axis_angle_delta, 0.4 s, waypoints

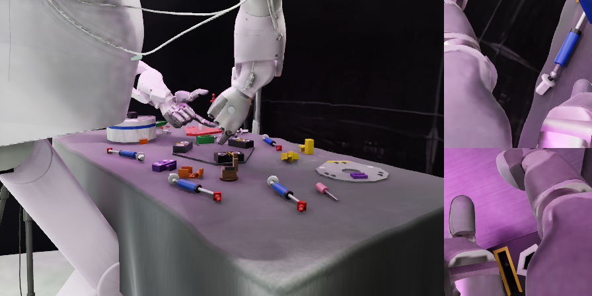R 419 -50 74, 36 78 -51, 87 -9 48, 29, tips -50 -78 196, -47 -113 195, -27 -78 95, -8 -80 90, 11 -87 79. L 477 130 114, 21 -97 9, 23 -4 -97, 95, tips -65 40 193, -69 156 194, -30 81 94, -8 84 90, 10 90 79. Camera -225 -891 267, 58 78 -22, 80 -60 0

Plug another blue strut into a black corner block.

right position: -13.6 -8.0 -0.5; rotation: -0.78 0.53 0.33 24.5; gripper: 3.2; thumb: 0.0 0.0 0.0; index: 0.0 0.0 0.0
left position: 0.0 0.0 0.0; rotation: -0.88 0.16 -0.45 0.1
